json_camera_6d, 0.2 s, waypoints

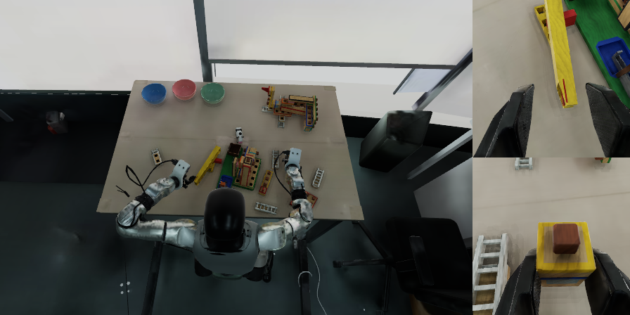R 263 -5 1243, 14 -52 85, 98 16 -7, 31. L -195 72 1108, 43 -23 87, 83 48 -28, 42. Camera 1139, 2 -48 -88
{"right": {"position": [0.263, -0.005, 1.243], "rotation": [0.099, -0.842, -0.530, 0.985, 0.160, -0.069], "gripper": 0.031}, "left": {"position": [-0.195, 0.072, 1.108], "rotation": [0.356, -0.846, -0.396, 0.831, 0.481, -0.280], "gripper": 0.042}}

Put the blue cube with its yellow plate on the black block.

{"right": {"position": [0.235, -0.010, 1.210], "rotation": [0.013, -0.849, -0.528, 1.000, 0.004, 0.019], "gripper": 0.000}, "left": {"position": [-0.195, 0.072, 1.108], "rotation": [0.355, -0.846, -0.397, 0.831, 0.480, -0.281], "gripper": 0.043}}
